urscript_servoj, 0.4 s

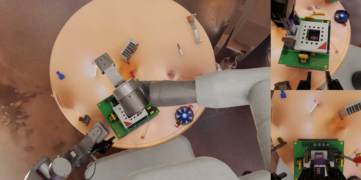R joints 49 19 -91 -87 114 27 -66, 365 0 158, 25 7 -97, 27 -96 0, 25. L joints -14 53 76 -98 -26 8 -5, 261 83 105, 28 -64 -71, -92 -40 0, 32. Camera 113 32 1304, 22 -7 -97, -30 -95 0
servoj([0.8572, 0.3270, -1.5827, -1.5228, 1.9932, 0.4751, -1.1563]) # right
rq_move(164) # right
servoj([-0.2484, 0.9207, 1.3238, -1.7026, -0.4575, 0.1394, -0.0929]) # left
rq_move(138) # left

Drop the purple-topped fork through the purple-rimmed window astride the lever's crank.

servoj([0.8570, 0.3245, -1.5853, -1.5089, 1.9867, 0.4715, -1.1449]) # right
rq_move(212) # right
rq_move(140) # left
